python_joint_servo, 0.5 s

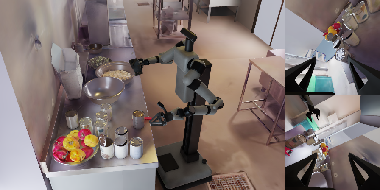R joints 38 59 38 -138 11 -48 -27, 345 -157 326, 46 88 13, 29 -29 91, 89. L joints 42 35 52 -143 -1 4 -41, 413 357 230, 94 -19 -30, -35 -56 -75, 89. Camera 895 1488 1280, -29 -77 -56, -94 35 0
right.servo_j([0.662, 1.034, 0.661, -2.407, 0.195, -0.840, -0.469])
right.gripper.move(0.089)
left.servo_j([0.734, 0.608, 0.901, -2.501, -0.019, 0.068, -0.716])
left.gripper.move(0.089)

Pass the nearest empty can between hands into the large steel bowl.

right.servo_j([0.508, 1.117, 0.325, -2.502, 0.398, -0.401, -0.447])
left.servo_j([0.643, 0.444, 0.713, -2.501, 0.097, 0.438, -0.631])
